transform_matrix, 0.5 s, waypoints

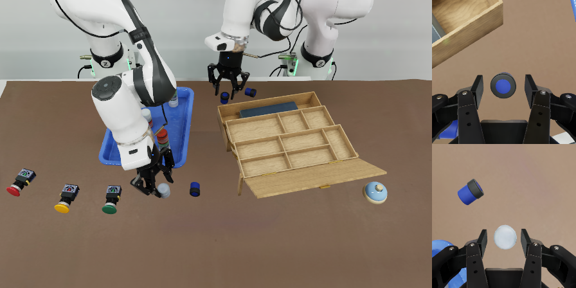R 599 -151 36, 20 27 -94, 81 -58 0, 52. L 242 34 34, 32 -13 -94, -36 -93 1, 53. Camera 1050 -25 873, -58 2 -81, 2 100 1
right matrix: 0.547 0.813 0.199 0.599 0.766 -0.582 0.274 -0.151 0.338 0.003 -0.941 0.036; gripper: 0.052
left matrix: 0.880 -0.356 0.316 0.242 -0.333 -0.934 -0.126 0.034 0.340 0.005 -0.941 0.034; gripper: 0.053

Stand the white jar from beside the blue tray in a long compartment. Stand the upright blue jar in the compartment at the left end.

right matrix: 0.549 0.812 0.198 0.598 0.765 -0.583 0.273 -0.152 0.337 0.002 -0.941 0.036; gripper: 0.053
left matrix: 0.878 -0.356 0.319 0.241 -0.334 -0.934 -0.123 0.035 0.342 0.001 -0.940 0.035
